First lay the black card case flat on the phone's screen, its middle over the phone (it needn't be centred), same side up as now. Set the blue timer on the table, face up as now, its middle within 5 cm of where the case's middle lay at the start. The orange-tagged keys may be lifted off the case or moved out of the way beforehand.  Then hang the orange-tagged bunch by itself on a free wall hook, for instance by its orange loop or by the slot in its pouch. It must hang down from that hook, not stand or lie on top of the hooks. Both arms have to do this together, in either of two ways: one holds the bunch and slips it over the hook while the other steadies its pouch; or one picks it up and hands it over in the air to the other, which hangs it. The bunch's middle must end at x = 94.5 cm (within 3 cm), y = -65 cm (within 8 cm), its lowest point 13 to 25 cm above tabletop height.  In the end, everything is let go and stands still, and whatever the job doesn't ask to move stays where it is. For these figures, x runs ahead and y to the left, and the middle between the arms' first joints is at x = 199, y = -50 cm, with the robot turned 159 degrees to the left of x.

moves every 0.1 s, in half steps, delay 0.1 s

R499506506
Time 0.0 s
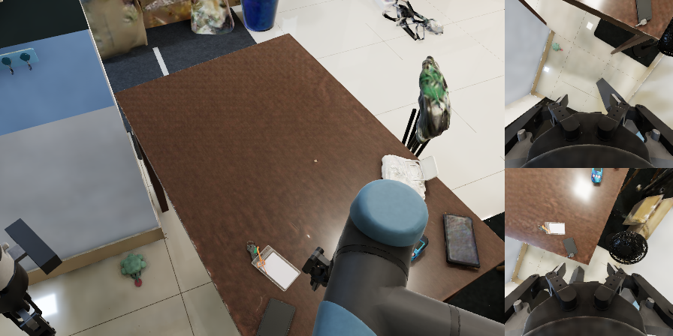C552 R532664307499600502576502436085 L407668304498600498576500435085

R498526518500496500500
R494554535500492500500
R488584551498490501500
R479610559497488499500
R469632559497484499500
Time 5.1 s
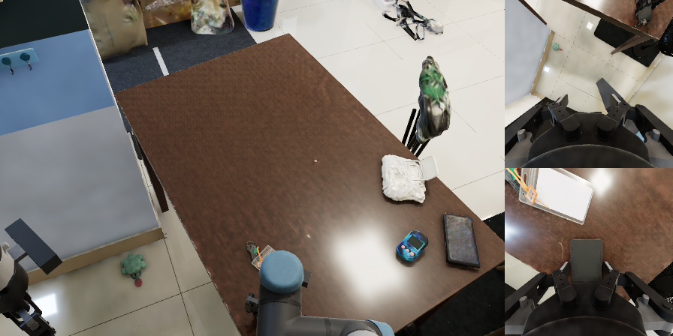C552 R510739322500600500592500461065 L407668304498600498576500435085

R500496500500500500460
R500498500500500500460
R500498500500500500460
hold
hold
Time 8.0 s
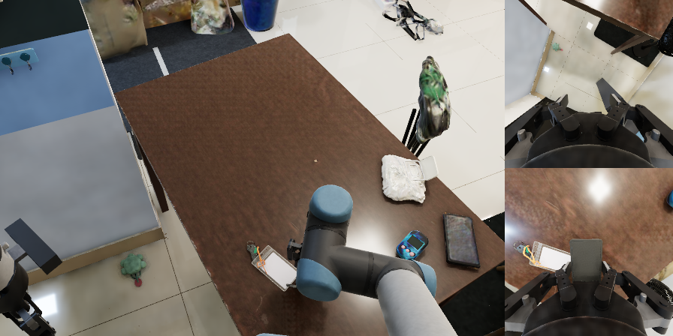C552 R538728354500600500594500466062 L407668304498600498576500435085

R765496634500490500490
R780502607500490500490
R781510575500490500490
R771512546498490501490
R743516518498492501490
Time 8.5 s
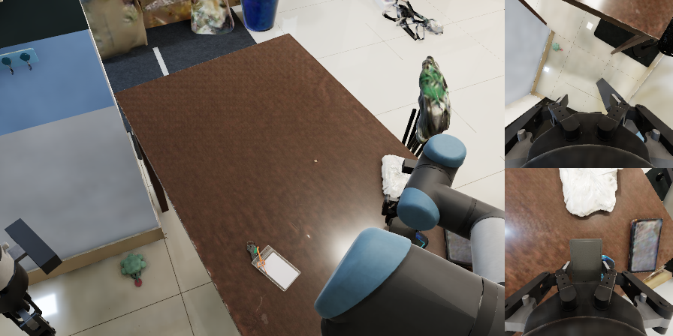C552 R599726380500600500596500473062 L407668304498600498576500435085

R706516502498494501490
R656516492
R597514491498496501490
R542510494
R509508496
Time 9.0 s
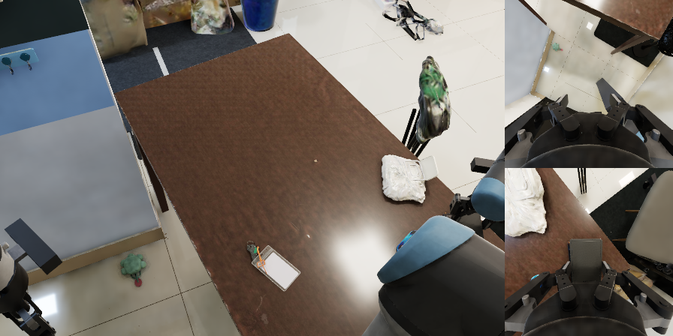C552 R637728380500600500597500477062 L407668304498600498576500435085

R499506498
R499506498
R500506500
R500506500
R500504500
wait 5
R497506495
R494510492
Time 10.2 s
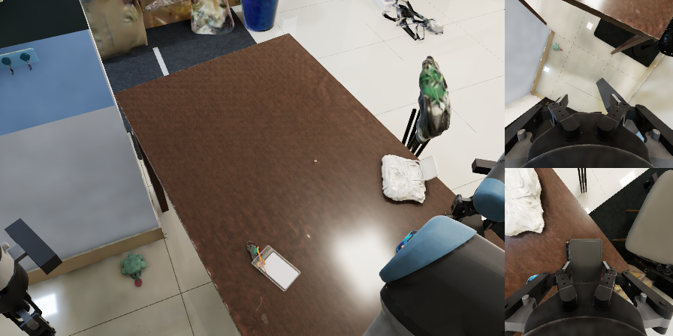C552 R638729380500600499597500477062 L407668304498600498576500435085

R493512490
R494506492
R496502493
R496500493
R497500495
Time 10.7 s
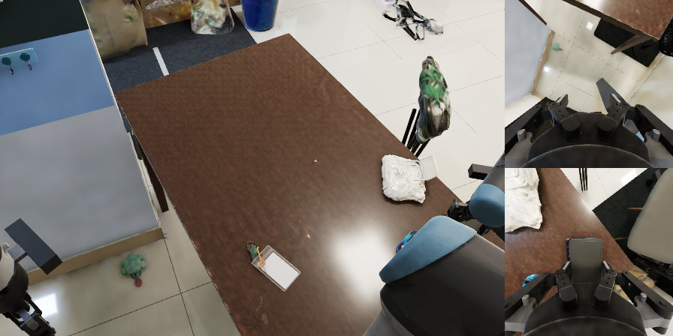C552 R636732378499600499597500477062 L407668304498600498576500435085

R497500495
R498498497
R497498495
R498498497
R498496497
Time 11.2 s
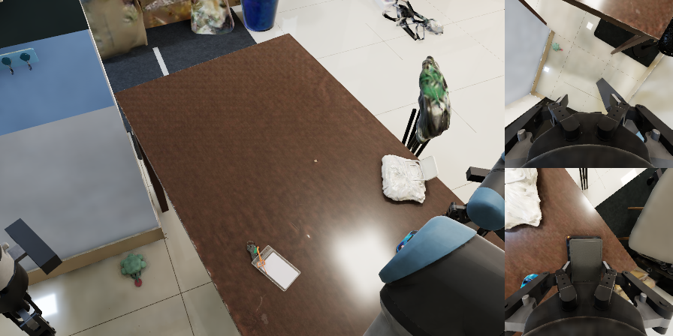C552 R635734377499600499597500477062 L407668304498600498576500435085

R499496498
R498496497
R498498497
R498498497
R498498497
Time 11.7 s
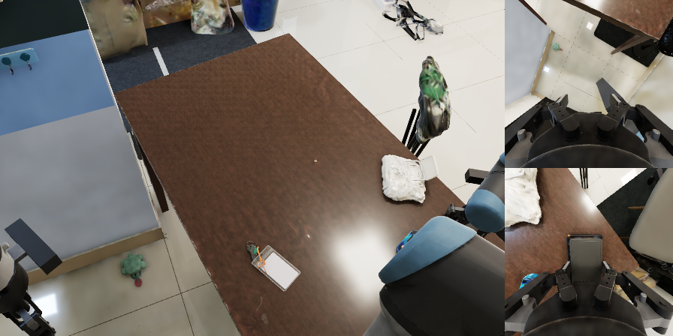C552 R634735377499600499597500477062 L407668304498600498576500435085

R498496497
R498496497502498499490
R501496497
R501496497
R499494498
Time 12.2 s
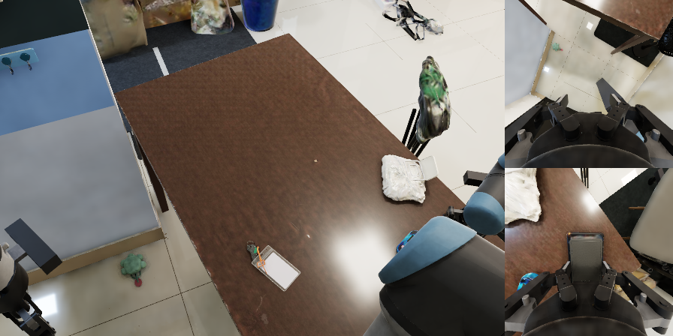C552 R634736376500600499598500478062 L407668304498600498576500435085

R499494498
R500494500
R500494500
R500492500
R500494500
R501496502
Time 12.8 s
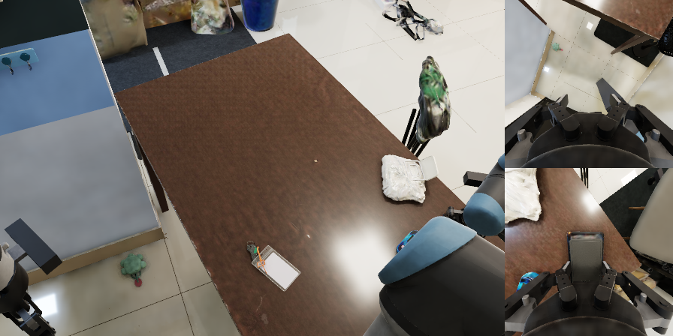C552 R634735376500600499598500478062 L407668304498600498576500435085

R501496502
R500496500
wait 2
R501496502
R501496502
hold
R500498500500500500515
R500498500500500500515
R500498500500500500515
R500498500500500500510
hold
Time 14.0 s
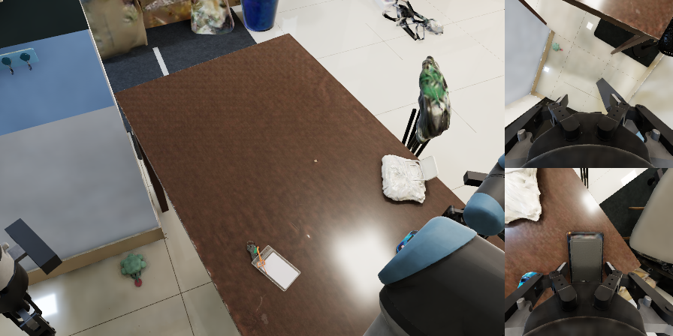C552 R634735376500600499598500478076 L407668304498600498576500435085

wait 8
R500486500
R500474500
R501466502
R501468502
R500474500
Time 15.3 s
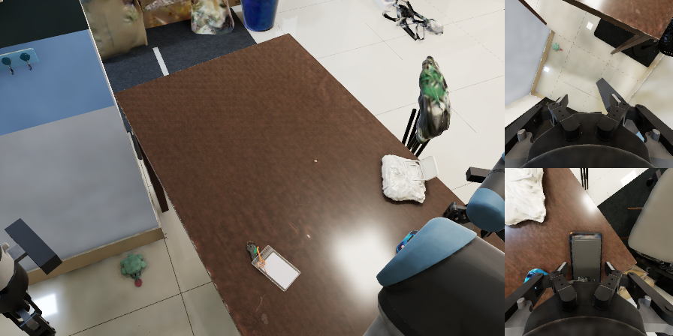C552 R634731376500600499598500478075 L407668304498600498576500435085

R500484500
R500496500
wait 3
R494502499500502500500
R477502498500510500500
R455504497500520500500
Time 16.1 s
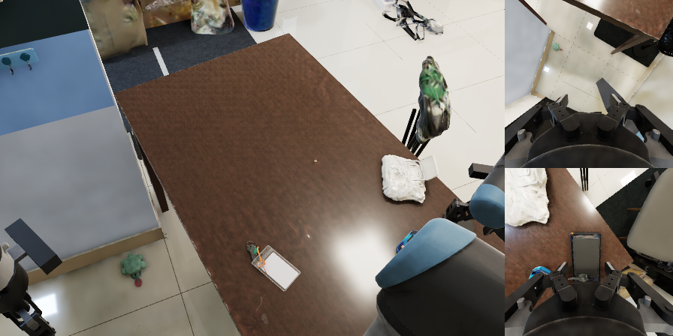C552 R633728376500600499597500477075 L407668304498600498576500435085

R435504496500532500500
R418504492500538500500
R408504489502542499500
R402506486502544499500
R404506482500544500500
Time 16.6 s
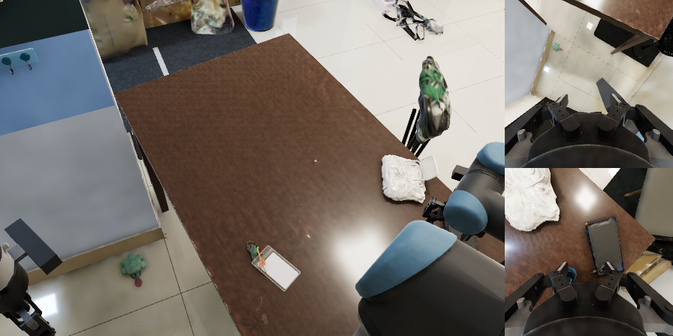C552 R617729374500600500588500452075 L407668304498600498576500435085

R408506482500542500500
R420506481500536500500
R440506485500530500500
R462504489500518500500
R482502495500508500500
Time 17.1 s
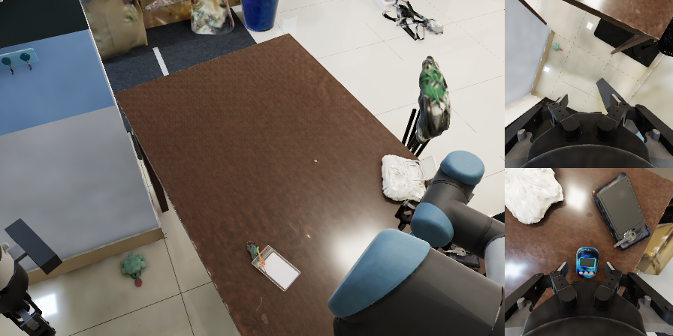C552 R600730370500600500570500429075 L407668304498600498576500435085

R492500498
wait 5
R502506499
R503510501500502500500
R504512499
R503514498
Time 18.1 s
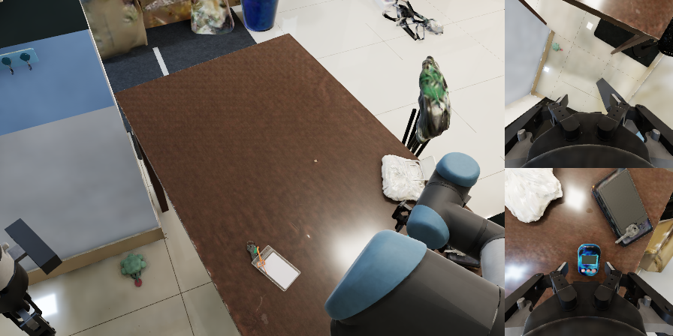C552 R598731370500600500569500427075 L407668304498600498576500435085

R503514498500502500500
R503516498
R503514498
R503514498
R503514498498502501500
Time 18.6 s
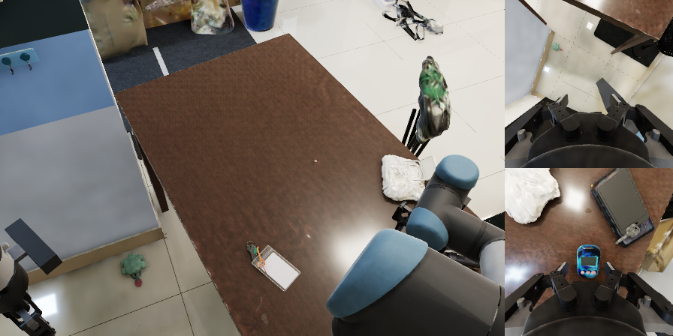C552 R599732370501600500568500426075 L407668304498600498576500435085

R503514498
R503514498
R503512498
R503514498
R503512498500502500500
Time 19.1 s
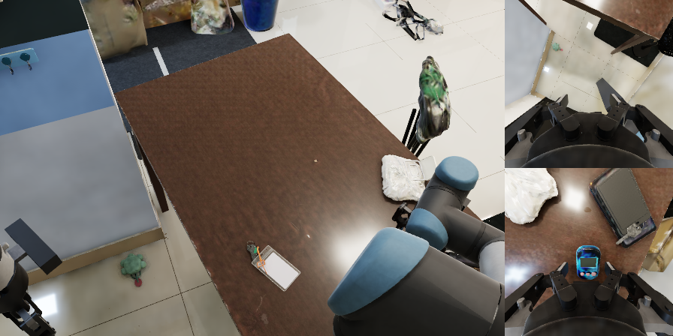C552 R599733370500600500567500426075 L407668304498600498576500435085

R503514498
R502514496
R502514496
R502512496498502501500
R503512498
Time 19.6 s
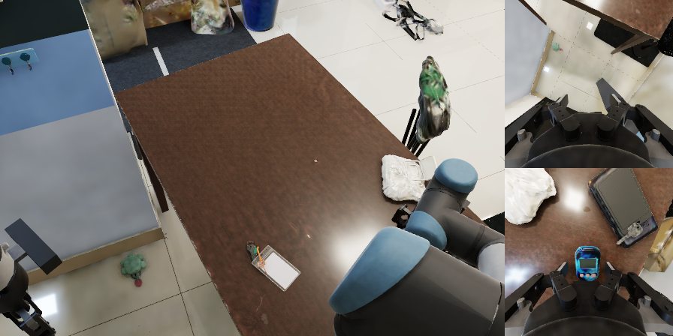C552 R599735370501600500567500425075 L407668304498600498576500435085

R503510498
R503508498
R503506498
R502506499
R502504499
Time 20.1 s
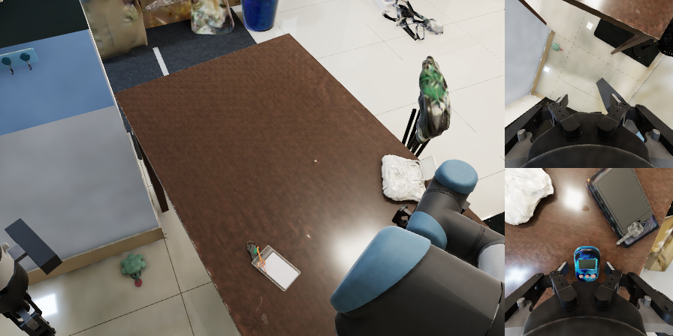C552 R600736369500600500566500425075 L407668304498600498576500435085

hold
hold
R500502500500500500460
R500502500500500500460
R501502502500500500460
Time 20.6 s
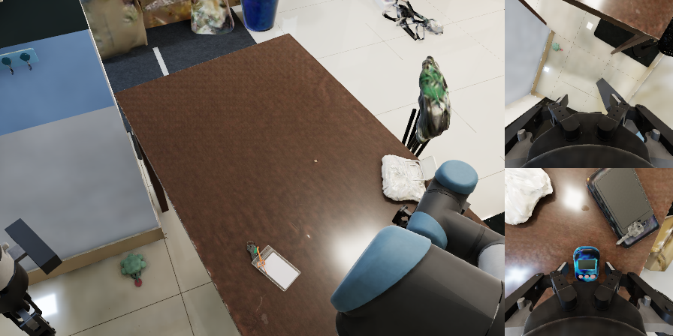C552 R600736369500600500566500425067 L407668304498600498576500435085

R500502500500500500460
R500502500500500500460
R499502498500500500460
R499502498500500500460
hold
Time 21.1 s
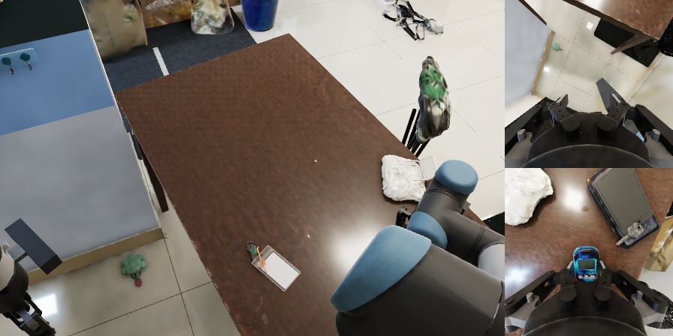C552 R600736370500600500566500425049 L407668304498600498576500435085

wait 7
R499490498
R499478498
R499468498
R500464500
R501470502
R501480502
R501490502
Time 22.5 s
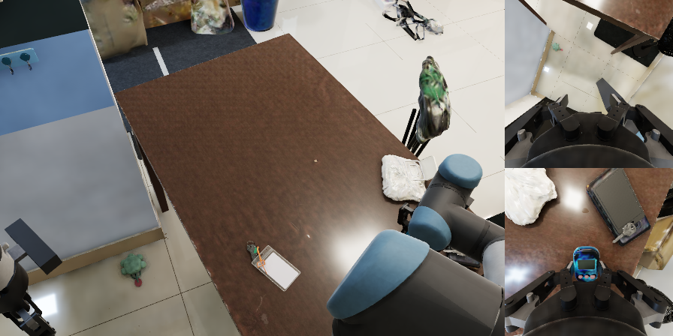C552 R599731369500600500566500425049 L407668304498600498576500435085

R501492502
R501492502
R501492502
R501494502
hold
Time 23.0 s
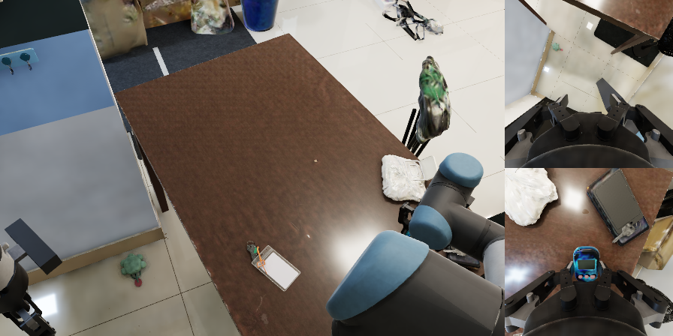C552 R600730369500600500566500425049 L407668304498600498576500435085

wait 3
R493500500500496500490
R470498498500488500490
R433496494500472500490
R398496488500458500490
R369496479500444500490
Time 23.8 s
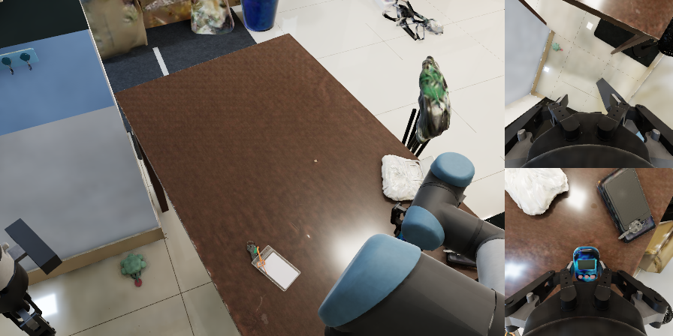C552 R593729369500600500574500432049 L407668304498600498576500435085

R347496469500434500490
R331496456500424500490
R323498443500418500490
R320500428500414500490
R323502414498414501490
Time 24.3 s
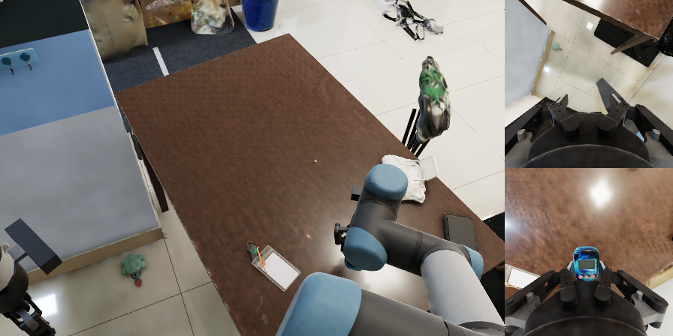C552 R557728360500600500598500482049 L407668304498600498576500435085

R332506403498414501490
R347508397500416500490
R362510395500420500490
R382510396500426500490
R402510404500436500490
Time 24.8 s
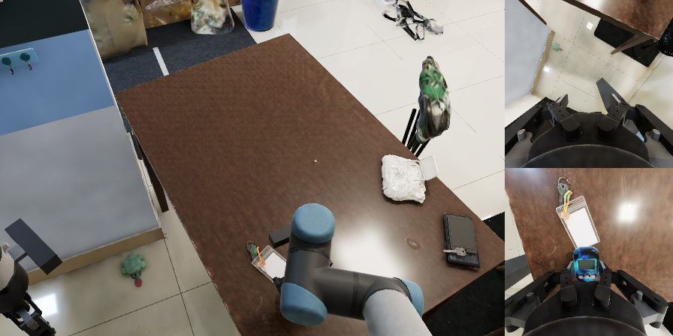C552 R521729337500600500589500546049 L407668304498600498576500435085

R425510416501446502490
R445510436500460500490
R465508458500476500490
R485504481500490500490
R496502493
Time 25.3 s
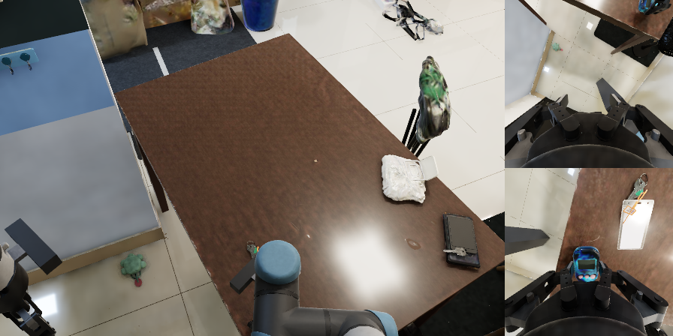C552 R507730323500600500568500573049 L407668304498600498576500435085

hold
R498504497
R499504498
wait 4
R499506498
R499508498
R499510498
R499508498
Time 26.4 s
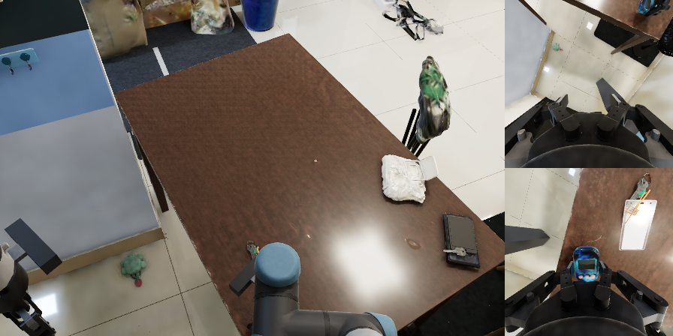C552 R507731322500600500568500574049 L407668304498600498576500435085

R499508498
R499508498
R499508498
R499508498
R499508498
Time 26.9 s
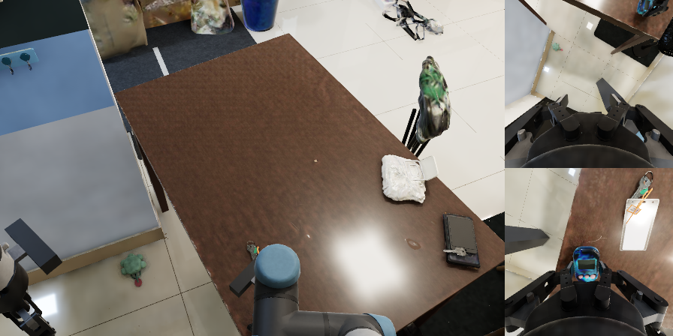C552 R507733322500600500568500574049 L407668304498600498576500435085

R499508498
R499508498
R499508498
R499508498
R499508498
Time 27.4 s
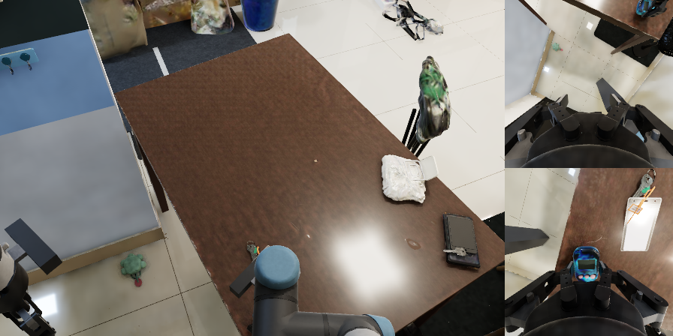C552 R507734322500600500568500574049 L407668304498600498576500435085

R499508498
R499506498
R499504498
hold
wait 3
R499500498500500500536
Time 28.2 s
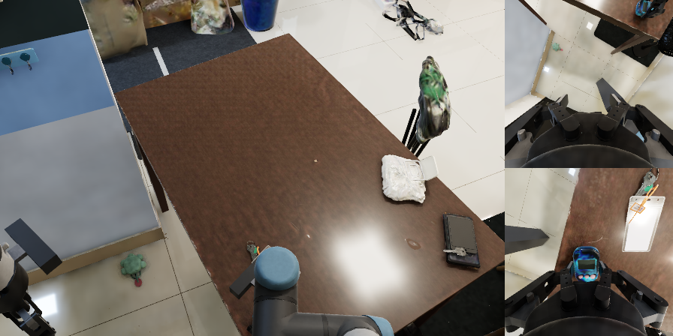C552 R507735322500600500568500574049 L407668304498600498576500435085

R499500498500500500536
R500500500500500500536
R500498500500500500530
R500498500500500500517
R501498502
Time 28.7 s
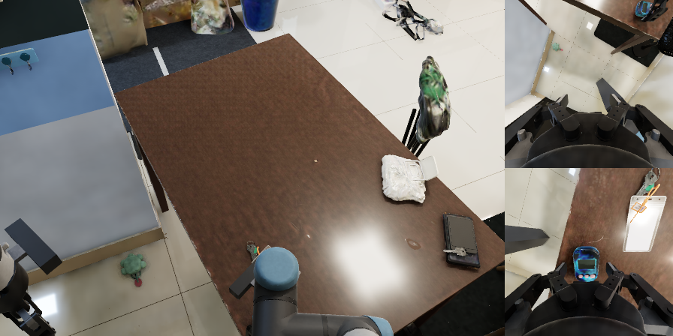C552 R507735322500600500567500574083 L407668304498600498576500435085

hold
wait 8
R500488500
R500476500
R500466500
R500466500
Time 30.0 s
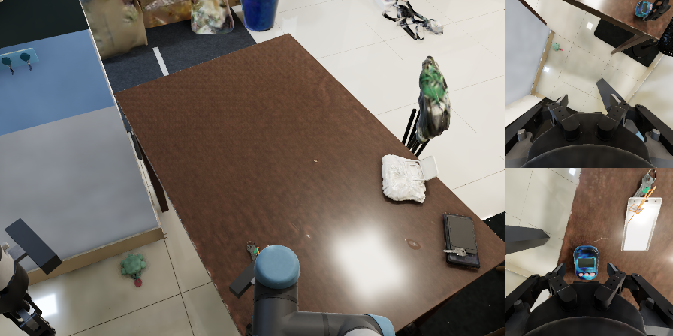C552 R507733322500600500567500574085 L407668304498600498576500435085

R500476500
R500490500
hold
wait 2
R501498519
R499496568
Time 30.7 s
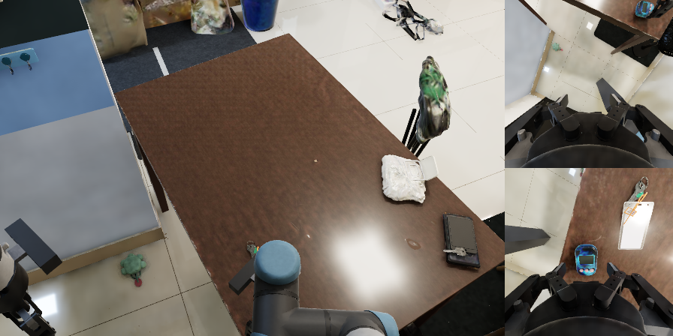C552 R507729322500600500567500574085 L407668304498600498576500435085

R496498628
R492508669
R489518678
R487526658
R489524606
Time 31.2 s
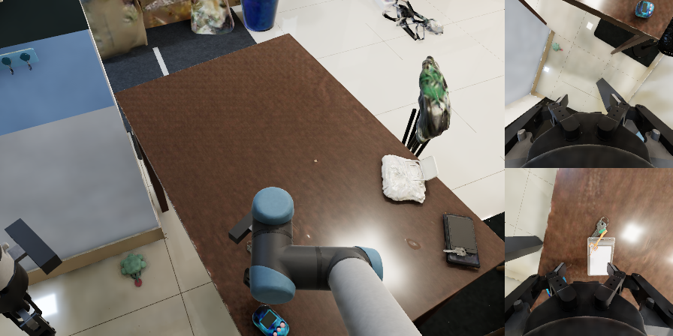C552 R506730353500600500568500574085 L407668304498600498576500435085

R493516548
R497506507
R498502497
R498502497
hold
R498504497
R498504497
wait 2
R499508498
R500512500
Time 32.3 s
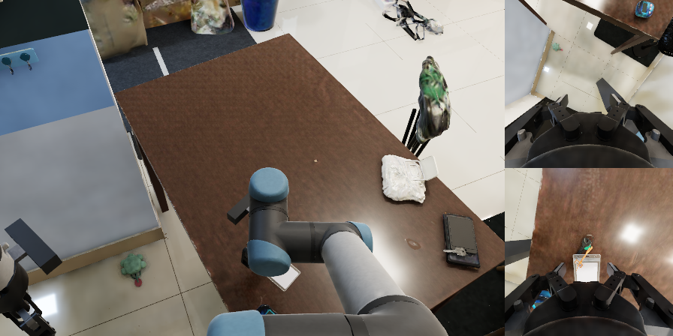C552 R505732363500600500568500574085 L407668304498600498576500435085

R498514501
R498514501
R500514500
R500512500
R500512500
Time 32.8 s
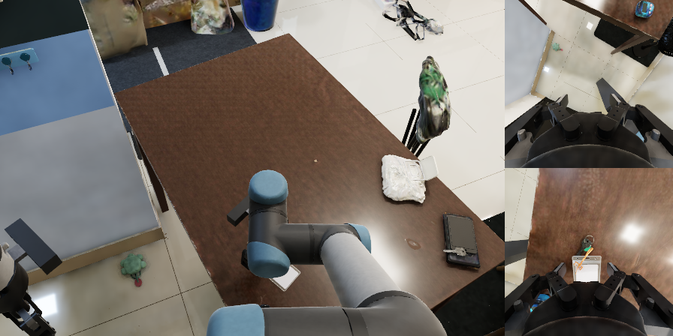C552 R505734363500600500568500574085 L407668304498600498576500435085

R500510500
R500510500
R500508500
R500510500
R502508499
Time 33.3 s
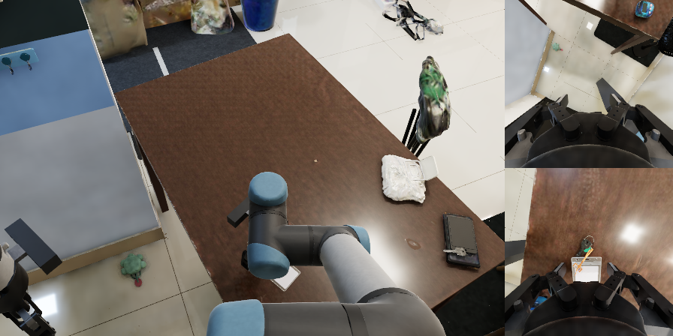C552 R505736363500600500567500574085 L407668304498600498576500435085

R501508497
R499508498
R500508500
R500508500
R500508500
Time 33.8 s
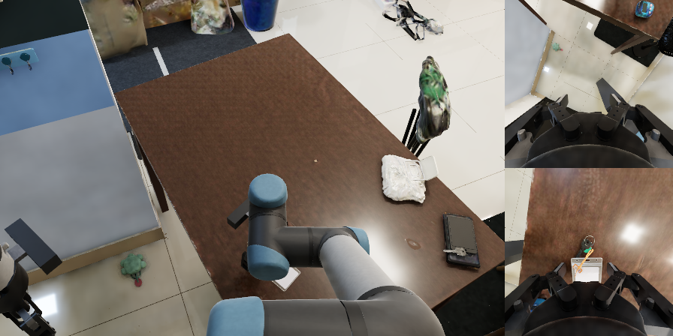C552 R505737363500600500567500574085 L407668304498600498576500435085

R500508500
R500508500
R500508500
R500506500
R500504500
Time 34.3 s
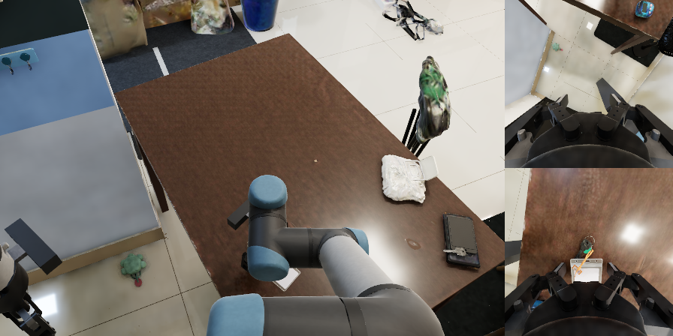C552 R505738363500600500567500574085 L407668304498600498576500435085

hold
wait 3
R500500500500500500460
R500500500500500500460
R500500500500500500460
R500500500500500500460
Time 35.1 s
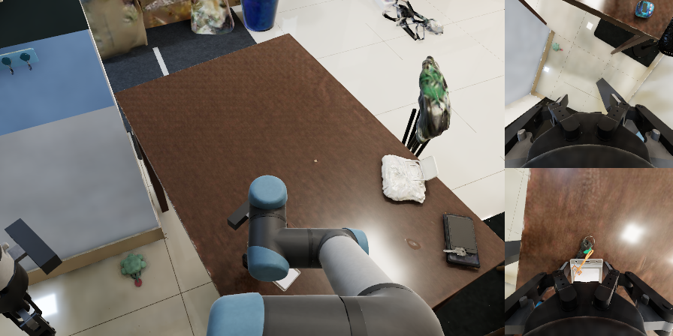C552 R505739363500600500567500574066 L407668304498600498576500435085

R501498497500500500460
R502498499500500500460
R500500500500500500460
hold
hold
